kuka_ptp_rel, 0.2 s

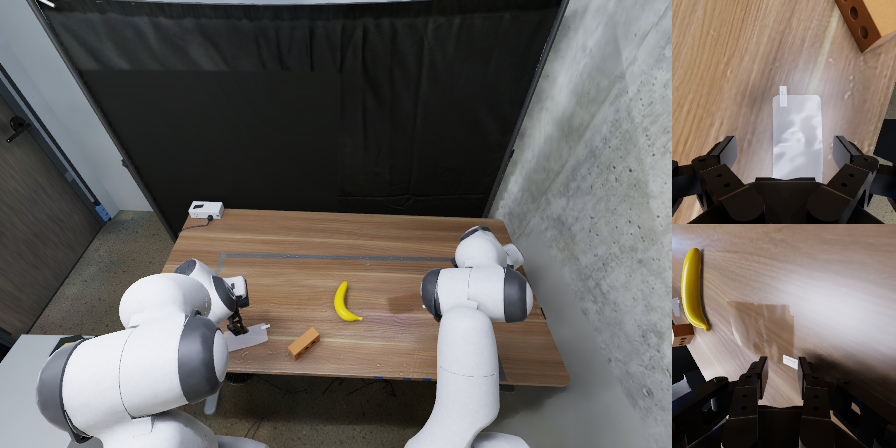R joints 1 49 -34 -97 57 90 -116, 527 -366 34, -15 73 -67, 14 -65 -75, 28. L joints -4 -1 15 -152 -30 149 66, 420 299 101, 8 -26 -96, -96 -27 0, 85. Camera -75 18 1103, 67 -2 -74, -1 -100 2

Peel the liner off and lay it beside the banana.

R: PTP_REL {A1 2.49, A2 -2.18, A3 -1.77, A4 -2.18, A5 -1.29, A6 3.94, A7 0.73}
R: GRIP(45.1)
L: PTP_REL {A1 0.83, A2 -1.99, A3 -0.40, A4 0.20, A5 2.02, A6 -1.89, A7 -1.79}
L: GRIP(85.0)
